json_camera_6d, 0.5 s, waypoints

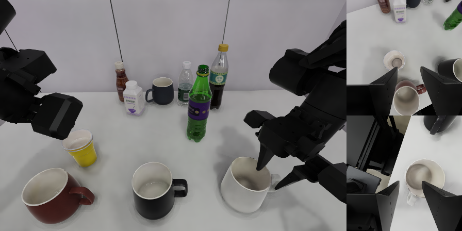R 184 112 318, -30 84 45, -37 -54 75, 40. L -220 12 328, 18 36 92, 94 21 -27, 39. Camera 404, 0 -78 -63
{"right": {"position": [0.184, 0.112, 0.318], "rotation": [-0.879, -0.061, -0.474, -0.370, -0.542, 0.755], "gripper": 0.040}, "left": {"position": [-0.220, 0.012, 0.328], "rotation": [0.290, -0.909, 0.299, 0.940, 0.210, -0.270], "gripper": 0.039}}

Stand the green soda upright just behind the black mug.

{"right": {"position": [0.153, 0.050, 0.350], "rotation": [-0.733, -0.672, -0.106, 0.460, -0.605, 0.650], "gripper": 0.060}, "left": {"position": [-0.220, 0.012, 0.328], "rotation": [0.289, -0.910, 0.298, 0.940, 0.211, -0.269], "gripper": 0.040}}
